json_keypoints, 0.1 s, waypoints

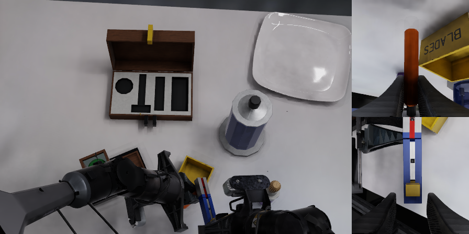R 141 -109 137, 10 47 -88, 20 -87 -45, 31. L 212 -56 78, 8 -63 -77, 95 29 -14, 14. Camera 8 -37 985, 38 3 -92, 8 -100 0
{"right": {"points": [129.5, -165.5, 242.6, 136.1, -86.7, 148.8, 146.2, -131.4, 126.0]}, "left": {"points": [202.3, 20.4, 169.7, 228.3, -50.8, 75.2, 196.1, -60.7, 79.9]}}

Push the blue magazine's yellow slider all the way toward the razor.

{"right": {"points": [127.1, -170.7, 249.9, 127.7, -91.4, 156.0, 138.0, -137.3, 132.2]}, "left": {"points": [204.4, 21.7, 169.9, 223.6, -51.9, 76.5, 204.7, -57.7, 79.4]}}
